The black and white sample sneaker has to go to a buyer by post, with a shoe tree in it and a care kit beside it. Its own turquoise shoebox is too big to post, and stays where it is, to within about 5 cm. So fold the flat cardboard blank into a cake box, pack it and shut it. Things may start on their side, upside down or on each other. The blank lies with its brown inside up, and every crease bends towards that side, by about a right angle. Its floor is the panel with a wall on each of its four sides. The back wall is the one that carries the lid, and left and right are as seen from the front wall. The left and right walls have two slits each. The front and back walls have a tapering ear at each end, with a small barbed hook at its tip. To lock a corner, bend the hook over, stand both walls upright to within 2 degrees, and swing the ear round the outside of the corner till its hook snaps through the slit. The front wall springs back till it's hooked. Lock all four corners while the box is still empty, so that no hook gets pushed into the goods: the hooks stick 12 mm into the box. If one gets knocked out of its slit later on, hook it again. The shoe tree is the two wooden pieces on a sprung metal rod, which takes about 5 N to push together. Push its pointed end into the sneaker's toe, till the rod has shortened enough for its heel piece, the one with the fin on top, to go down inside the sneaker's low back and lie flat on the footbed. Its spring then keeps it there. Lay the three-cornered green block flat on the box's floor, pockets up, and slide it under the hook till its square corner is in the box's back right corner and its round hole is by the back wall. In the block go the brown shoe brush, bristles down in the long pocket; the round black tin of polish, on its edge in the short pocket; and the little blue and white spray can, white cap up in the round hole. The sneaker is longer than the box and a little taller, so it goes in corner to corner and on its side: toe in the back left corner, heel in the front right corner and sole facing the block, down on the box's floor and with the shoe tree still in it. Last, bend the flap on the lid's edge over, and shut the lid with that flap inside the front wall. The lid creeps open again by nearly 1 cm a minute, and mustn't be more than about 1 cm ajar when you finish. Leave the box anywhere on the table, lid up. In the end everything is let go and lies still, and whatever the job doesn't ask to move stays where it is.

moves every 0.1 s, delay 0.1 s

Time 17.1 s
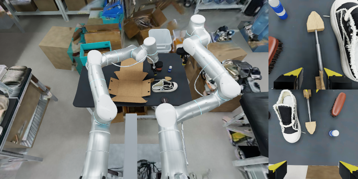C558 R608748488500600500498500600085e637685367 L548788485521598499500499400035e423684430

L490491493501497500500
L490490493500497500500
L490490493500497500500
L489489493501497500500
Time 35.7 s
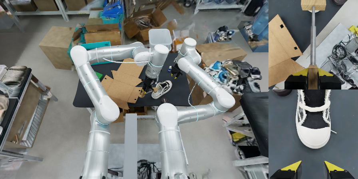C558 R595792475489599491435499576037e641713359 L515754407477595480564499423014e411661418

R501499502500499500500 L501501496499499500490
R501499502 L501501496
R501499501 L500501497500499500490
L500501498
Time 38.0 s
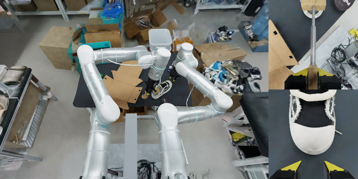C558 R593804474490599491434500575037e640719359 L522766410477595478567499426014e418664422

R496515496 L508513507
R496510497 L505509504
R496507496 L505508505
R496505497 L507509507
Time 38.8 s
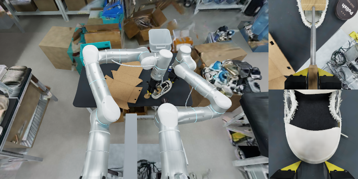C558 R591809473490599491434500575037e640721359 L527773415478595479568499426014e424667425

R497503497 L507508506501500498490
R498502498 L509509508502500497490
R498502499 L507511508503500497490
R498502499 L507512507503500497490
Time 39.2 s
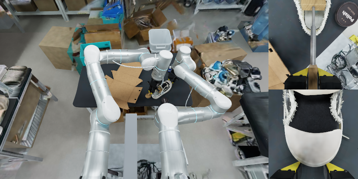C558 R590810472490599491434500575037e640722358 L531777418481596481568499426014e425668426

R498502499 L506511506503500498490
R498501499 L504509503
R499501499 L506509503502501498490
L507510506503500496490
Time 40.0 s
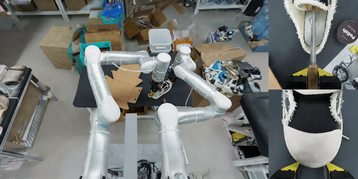C558 R590810472490599491433500575037e640722358 L537783424490599490568499426014e425669426

L505509503502501498490
L507509506503501497490
L508510507503500497490
L507510506503500497490
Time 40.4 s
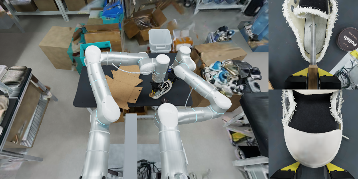C558 R590810472490599491433500575037e640722358 L540787427495600494567499426014e425670427

L508511506503500497490
L504508503
L505507504501501499490
L509507508502501498490
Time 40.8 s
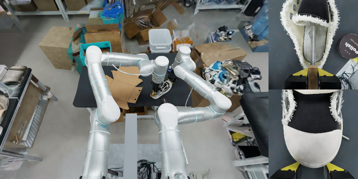C558 R590810472490599491433500575037e640722358 L543790429498600498567499426014e426671427

L510508510502500498490
L509509509502500498490
L506507507
L506507507501500499490
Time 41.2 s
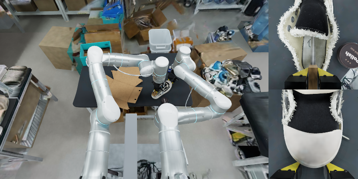C558 R590810472490599491433500575037e640722358 L547792433502600501567499426014e428672428

L509506509
L508506509501500499490
L507504507
L507503507
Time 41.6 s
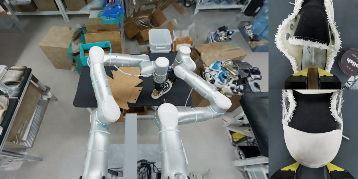C558 R590810472490599491433500575037e640722358 L550794435504600502567499426014e429674429

L507502508
L507502508
L505501505
L503501503
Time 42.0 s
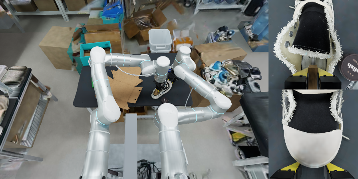C558 R590810472490599491433500575037e640722358 L552794437504600502567499426014e431675429

L501504502502500499490
L500506501503500497490
L498507499503500497490
L496507499502500498490
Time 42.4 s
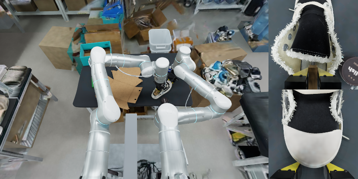C558 R590810472490599491433500575037e640722358 L553796438507600505567499426014e431675429

L497505500
L497504500502500499490
L499504500
L498504500502500499490
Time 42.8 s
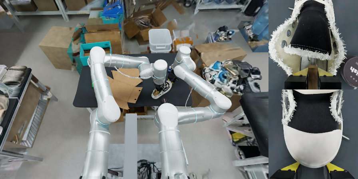C558 R590810472490599491433500575037e640722358 L552797437509599507567499426014e430675429

L499504501502500498490
L498504501
L498503501501500499490
L498503501
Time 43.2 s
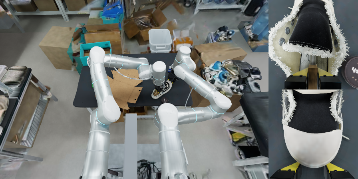C558 R590810472490599491433500575037e640722358 L552799437511599509567499426014e429674429

L498502501501500499490
L498502501
L498503501502500499490
L499503501
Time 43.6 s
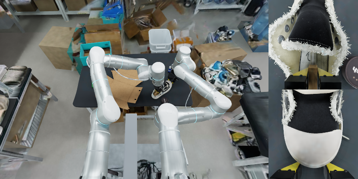C558 R590810472490599491433500575037e640722358 L551800437512599510567499426014e429674429

L498503500
L498502501501500499490
L498503501
L498503500
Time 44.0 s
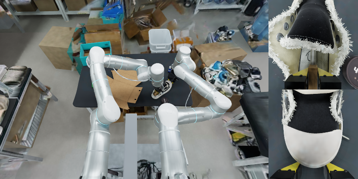C558 R590810472490599491433500575037e640722358 L551801437513598511567499426014e428674428

L499502501501500500490
L499502501501500500515
L499501501501500500515
L498501501500500500512
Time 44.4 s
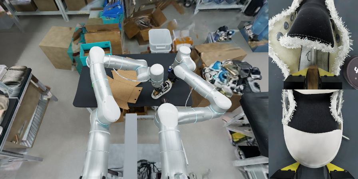C558 R590810472490599491433500575037e640722358 L551801437514598512568499426021e428674428

hold
L498501500
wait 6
L500495499
L499489499
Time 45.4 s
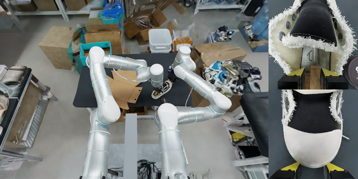C558 R590810472490599491433500575037e640722358 L551801437514598512568499426027e428673428

L500484499
L501481500
L501481499
L501481499
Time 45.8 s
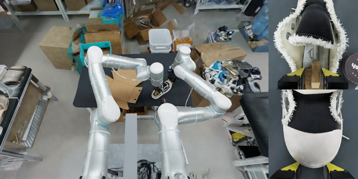C558 R590810472490599491433500575037e640722358 L549797436513598512568500426027e425672427

L502487500
L501488501
L498486500
L498483501
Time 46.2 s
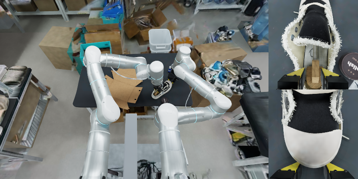C558 R590810472490599491433500575037e640722358 L549793436513598512567500426027e424670426

L498482502
L497482502
L497482502501501499500
L498482502
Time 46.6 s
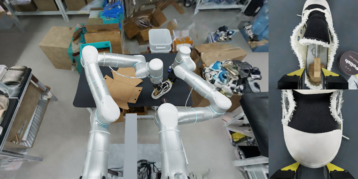C558 R590810472490599491433500575037e640722358 L547787436513598511567499426027e420668424

L498487501
L495491502501505501540
L490494503501509502540
L487494504501509501526
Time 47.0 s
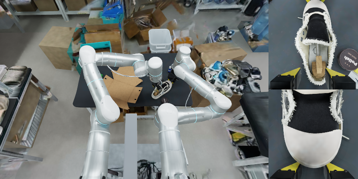C558 R590810472490599491433500575037e640722358 L545782436514598512562501422051e417666423

L487496504501507501507
L486498503500506501500
L486499503500507501500
L484500505501507502500
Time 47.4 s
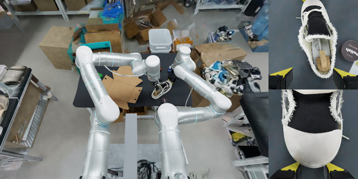C558 R590810472490599491433500575037e640722358 L541781438513598511552502415067e412665420

L484500504501507502500
L486499503500506501500
R502497502 L486500504500506501500
R505495504 L485501505501506501500
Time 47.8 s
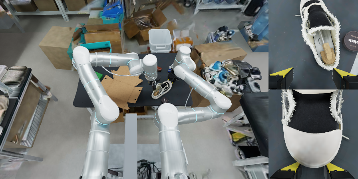C558 R590810472490599491433500575037e640722358 L535781439512599510542504409067e408664418

R507493506 L484500504501506501500
R508492507 L483500504500507501500
R508493508 L484500504500507501500
R506489506 L485501504501505501500
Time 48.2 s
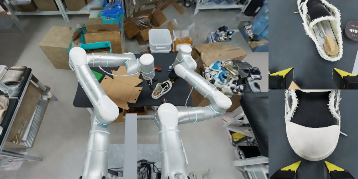C558 R592808473489599490433500574037e640721359 L529781440512599510531506405067e404663415

R504486503 L487501503501505501500
R503483503 L488500503500505501500
R502483503 L489500504500505501500
R502483503 L488500504500505501500
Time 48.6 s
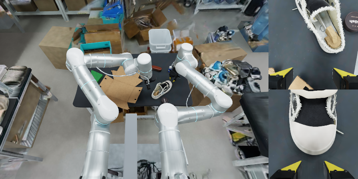C558 R593803474489599490433500574037e640718360 L525781442512599510523507403067e400663413

R502482503 L488500503500504501500
R502485503 L489500502500503501500
R499486502501500500532 L490500502501504501500
R495487499501499500532 L490500502501505501500
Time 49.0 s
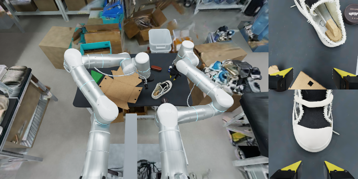C558 R593798475489599491433500574043e640715360 L521781443511599509516507402067e397663411

R492487497501499499519 L489500503500505500500
R491487496 L488500504500505500500
R491487496500498500500 L488501504500504501500
R491486497 L489500503500504501500
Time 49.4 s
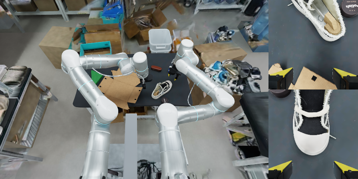C558 R590793473490599491432500574068e641713360 L516781444511599509507508401067e394663409

R491486498501498500500 L490500502500505501500
R489488496 L489500502500505501500
R488490494501498499500 L489500502500504501500
R488491494 L489500503501504500500
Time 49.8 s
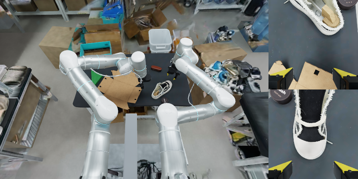C558 R586789472490599491431499572068e641712360 L513781445510599508499508400067e391663407

R487492494501498500500 L489500503501504500500
R487492494 L489500502500504501500
R488492494500498500500 L489500503500505501500
R488492494 L490500503500505501500
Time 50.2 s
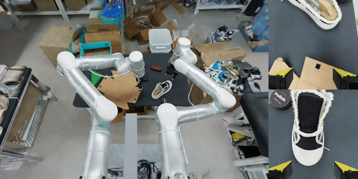C558 R582786470490599492429499571068e641711359 L509781445510599508492509401067e388663404

R490493496501498499500 L491500503
R489494495 L492500503500503500500
R488495494 L491500503500504500500
R487495494501498500500 L489500503500504501500
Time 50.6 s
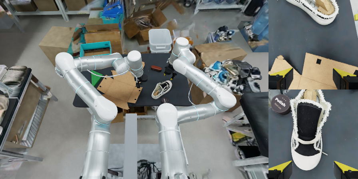C558 R578784468491599492428499570068e641710360 L506781446509599508486509401067e386663403

R486495494 L490500503500504501500
R486494493 L490500503501504500500
R486494493500498499500 L489500503501505500500
R486494494 L489500503500505501500
